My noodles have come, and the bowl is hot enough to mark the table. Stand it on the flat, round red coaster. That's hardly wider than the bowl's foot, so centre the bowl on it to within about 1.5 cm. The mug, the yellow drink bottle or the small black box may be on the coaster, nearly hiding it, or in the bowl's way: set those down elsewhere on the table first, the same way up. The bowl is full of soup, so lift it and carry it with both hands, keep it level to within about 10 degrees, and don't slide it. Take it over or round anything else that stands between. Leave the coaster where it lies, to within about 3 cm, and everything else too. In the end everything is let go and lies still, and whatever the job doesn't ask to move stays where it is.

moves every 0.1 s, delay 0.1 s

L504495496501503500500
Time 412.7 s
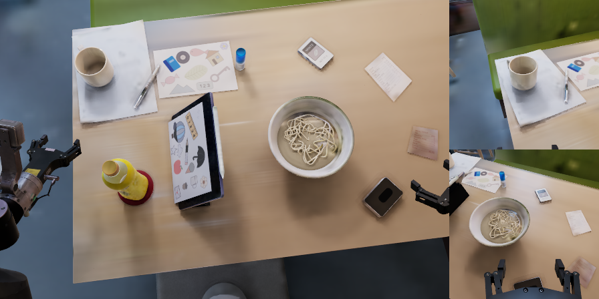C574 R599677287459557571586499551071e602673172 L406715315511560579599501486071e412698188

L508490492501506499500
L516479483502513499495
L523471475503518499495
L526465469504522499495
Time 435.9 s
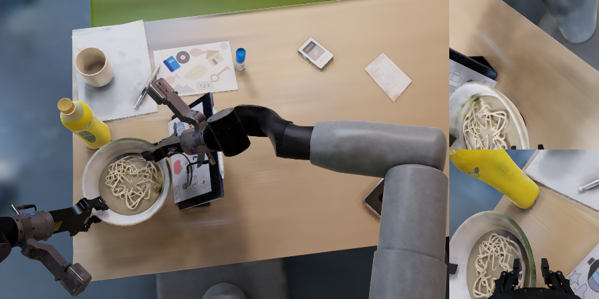C574 R457722310428570506554550568031e574642285 L431722274546585525446550432031e374634189

L501499501
R502496500 L500496500
R505494500 L497493499
R511486502 L492484494
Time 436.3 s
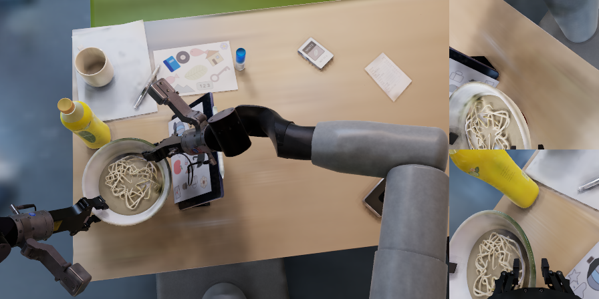C574 R458721310428569506554550568032e575642284 L431721274547585526447550432031e375634188

R515479502 L487476490
R516471505 L484470487
R515468506 L483467485
R510473508 L487474487
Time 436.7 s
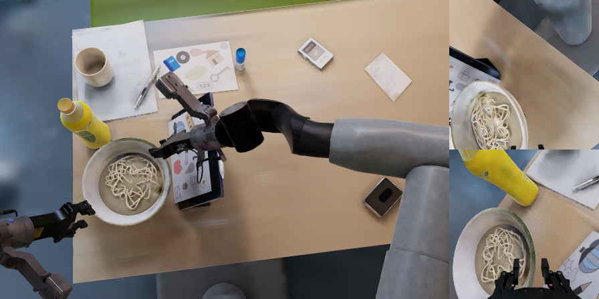C574 R464713310428570505554550568032e581637283 L426711269547585525447550432031e377632180

R505480507 L490482491
R502489503 L496491495
R500495502 L498497499
hold
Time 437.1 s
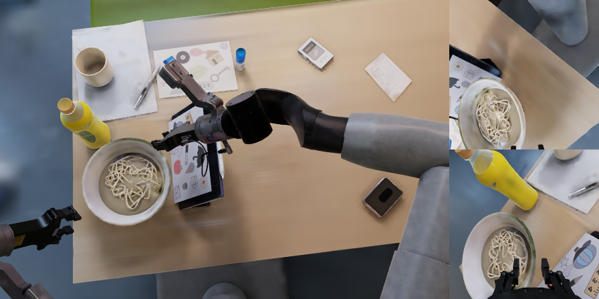C574 R466706312428569506554550568032e584633282 L423705266547585526447550432031e379630173

hold
hold
hold
hold
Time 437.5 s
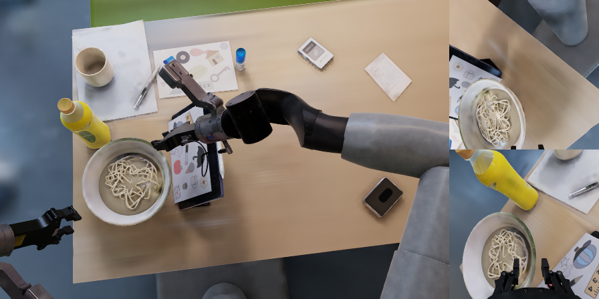C574 R466706312428569506554550568032e584633282 L423705266547585526447550432031e379630173

hold
hold
hold
hold
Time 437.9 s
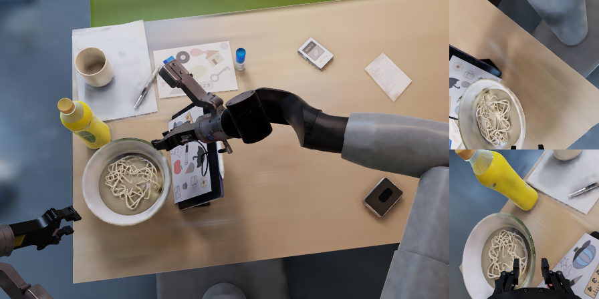C574 R466706312428569506554550568032e584633282 L423705266547585526447550432031e379630173

hold
hold
hold
hold
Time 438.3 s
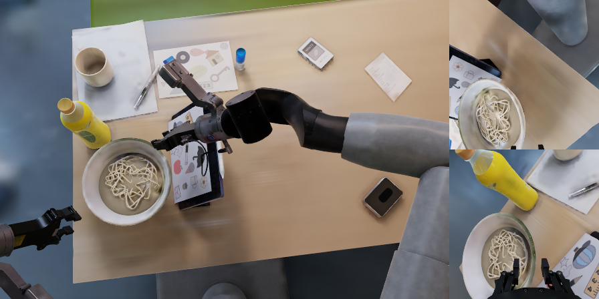C574 R466706312428569506554550568032e584633282 L423705266547585526447550432031e379630173

done
